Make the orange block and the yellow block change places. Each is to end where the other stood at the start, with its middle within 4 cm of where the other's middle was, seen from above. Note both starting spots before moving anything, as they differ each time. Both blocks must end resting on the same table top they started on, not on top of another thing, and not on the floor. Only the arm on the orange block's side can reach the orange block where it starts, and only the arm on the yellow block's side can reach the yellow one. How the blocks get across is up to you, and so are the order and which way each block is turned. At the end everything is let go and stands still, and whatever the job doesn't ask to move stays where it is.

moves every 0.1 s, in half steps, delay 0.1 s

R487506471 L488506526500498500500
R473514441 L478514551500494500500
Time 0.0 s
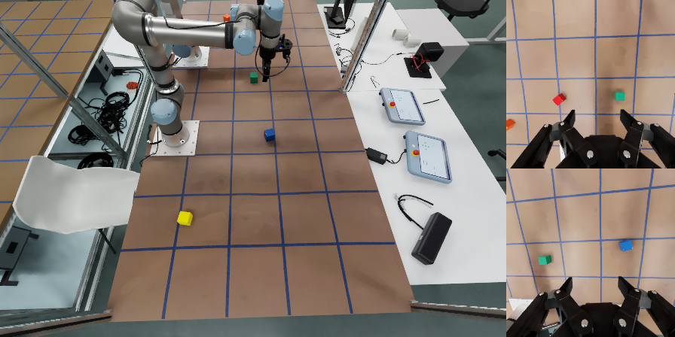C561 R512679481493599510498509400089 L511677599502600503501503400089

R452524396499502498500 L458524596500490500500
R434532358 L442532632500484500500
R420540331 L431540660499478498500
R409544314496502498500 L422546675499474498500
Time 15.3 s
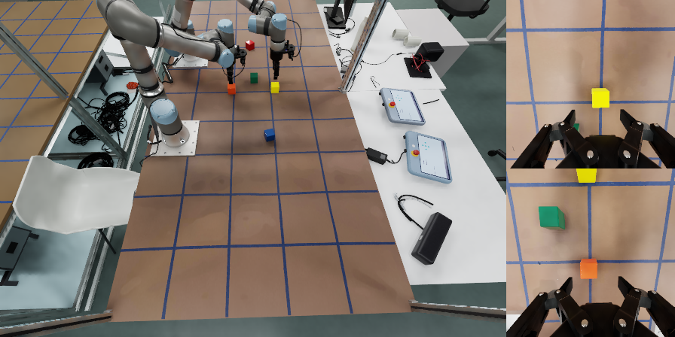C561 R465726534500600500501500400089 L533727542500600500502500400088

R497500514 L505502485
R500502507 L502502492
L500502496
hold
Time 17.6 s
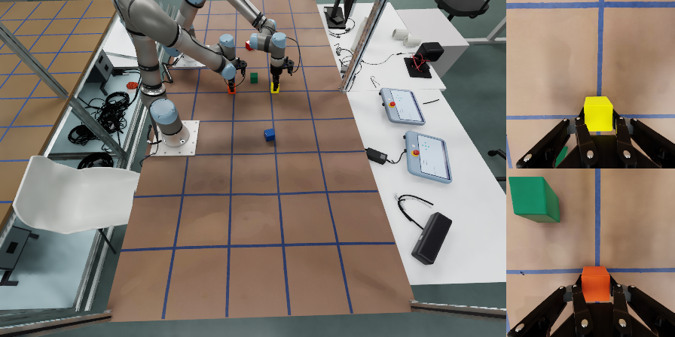C561 R465747538500600500501500400049 L534747538500600500502500400049

R497462495501500502460 L499462503500500500460
R502434487501500502460 L496432512500500500460
R507410481 L494406520
R513410476 L492406529
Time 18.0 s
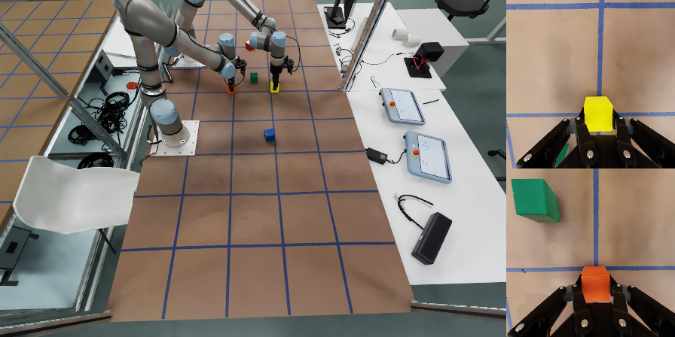C561 R465744537500600500501500400049 L533745539499600500502500400049

R514418470 L489414532
R511442477 L492438526
R508462483 L493460519
R505476492 L496476512
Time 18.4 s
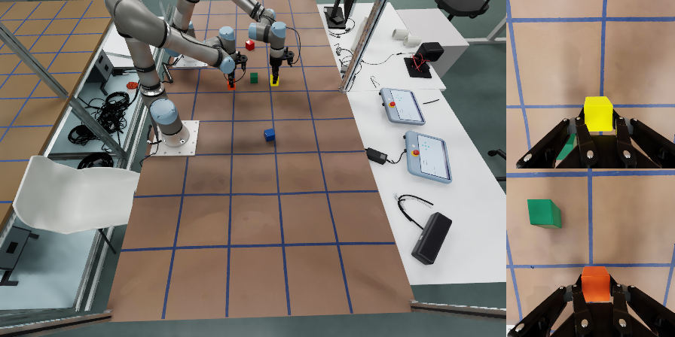C561 R466734533500600500501500400049 L532735542499600500502500400049

R502486496 L497484507
R502490499 L500490504
R501494502 L499492503
L501494502
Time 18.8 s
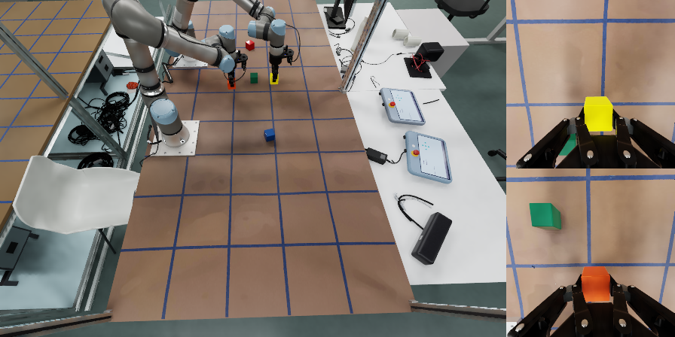C561 R467732532500600500501500400049 L532733543499600500502500400049

L501496502
hold
hold
hold
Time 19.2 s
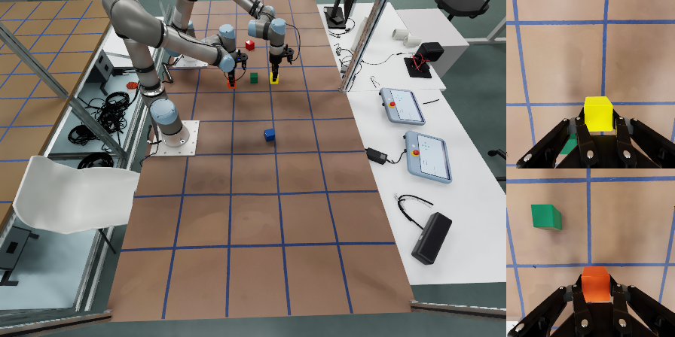C561 R467732533500600501501501400049 L532733543500600500502500400049

hold
R509488473 L489484523
R519472444 L478468549
R535464392498502501490 L458460596500498500490
R546460350498504501490 L443456636
R553470315498508501490 L428466669500494500490
R554478293500512500490 L420476687500492500490
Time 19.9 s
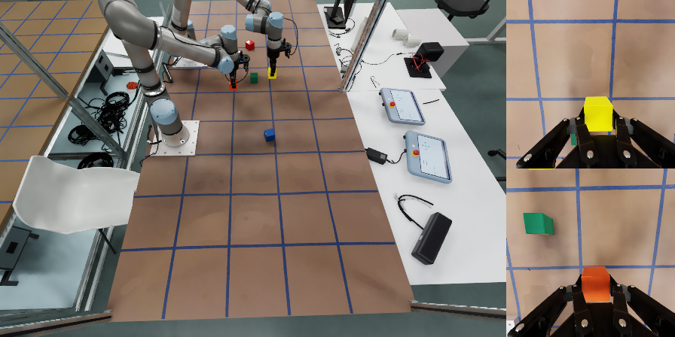C561 R471728522500600500501500400049 L528728553499600500502500400049

R551488281500514500490 L415486698500488500490
R545494275500516500490 L414494703500486500490
R537498270500518500490 L410498705500484500490
R529500268500520500490 L410500705502484499490
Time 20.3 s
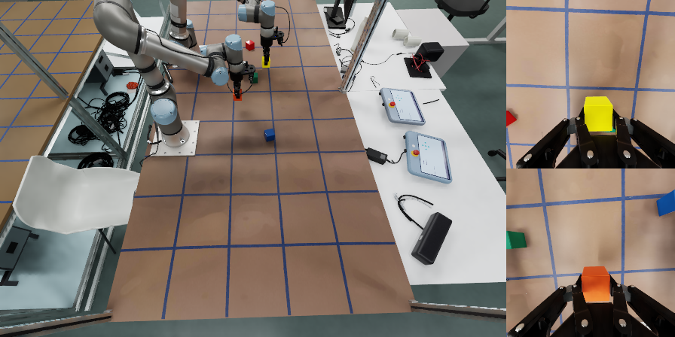C561 R478726497500600500495500400049 L518726577499600500506500400049

R521500267498520501490 L410500705502482499490
R512502267498522501490 L410500705502482499490
R503502268498522501490 L410502708500482500490
R496502268500524500490 L410502708500480500490
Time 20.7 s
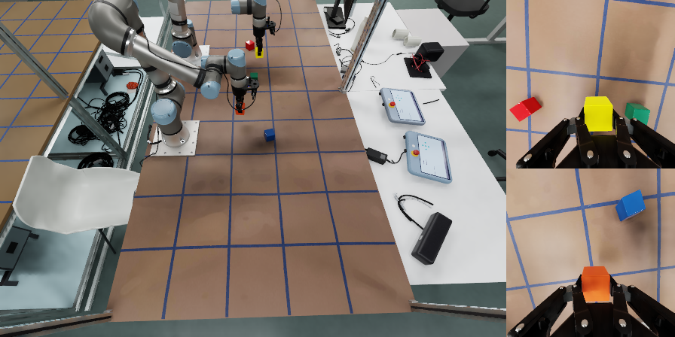C561 R481726469500600500487500401049 L508726601500600500514500401049

R484502268500524500490 L410502708500480500490
R477502268500526500490 L410502705500480500490
R466500270500526500490 L410502705500480500490
R457500270500526500490 L410502705500478500490
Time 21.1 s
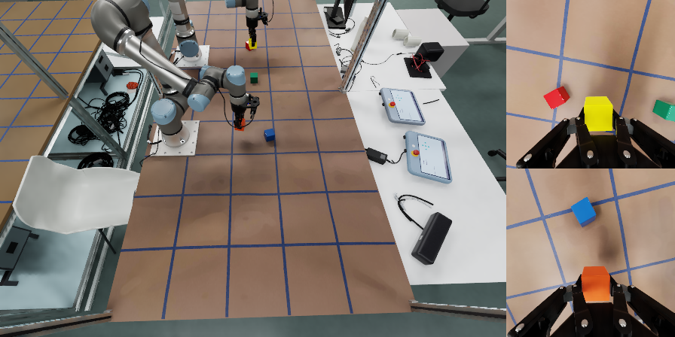C561 R481726441500600500477500403049 L497726627500600500522500402049

R445500273501526502490 L409502706500478500490
R437502276501526502490 L409502706500478500490
R428502279501526502490 L409502706500480500490
R421500281500524500490 L409500706500480500490
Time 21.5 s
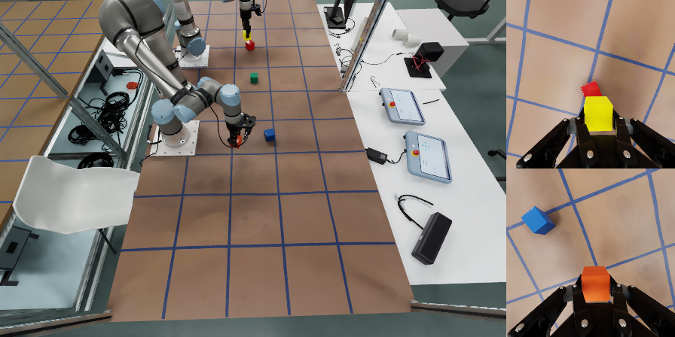C561 R476726414500600500466500406049 L487726652500600500530500405049

R410500285500524500490 L409500706500480500490
R402500288500522500490 L409500706500480500490
R393500291500522500490 L409502706501482502490
R386500295500522500490 L410502708501482502490
